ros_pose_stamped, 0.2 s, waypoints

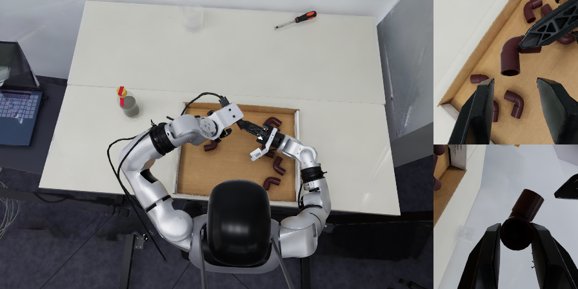R 335 -20 145, 42 91 -1, -30 15 94, 22. L 310 32 192, 45 -42 -79, -81 -56 -16, 37. Camera -24 53 1003, 32 0 -95, 5 -100 2
right_pose: {position: {x: 0.3354, y: -0.0197, z: 0.1454}, orientation: {x: 0.031, y: 0.711, z: 0.650, w: 0.265}}
right_gripper: {position: 0.0216}
left_pose: {position: {x: 0.3097, y: 0.0320, z: 0.1920}, orientation: {x: 0.826, y: -0.461, z: 0.314, w: 0.079}}
left_gripper: {position: 0.0370}

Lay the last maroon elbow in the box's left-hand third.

right_pose: {position: {x: 0.3354, y: -0.0198, z: 0.1449}, orientation: {x: 0.029, y: 0.711, z: 0.649, w: 0.269}}
right_gripper: {position: 0.0104}
left_pose: {position: {x: 0.3186, y: 0.0269, z: 0.1776}, orientation: {x: 0.827, y: -0.461, z: 0.315, w: 0.074}}
left_gripper: {position: 0.0378}
